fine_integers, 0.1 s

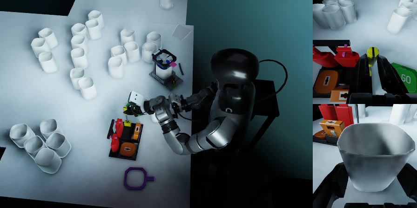R 276 -31 39, 84 46 -30, 48 -88 0, 72. L 396 71 129, 86 18 -48, 20 -98 0, 16. Camera 58 608 1090, 20 -53 -83, -94 -35 0
27622,-3094,3914,-22466,-5727,-16571,7154,39634,7106,12873,-26045,-2678,-15399,1591

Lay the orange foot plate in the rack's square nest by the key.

27609,-3074,3922,-22462,-5734,-16560,5944,39610,7181,12023,-26114,-2662,-15306,28
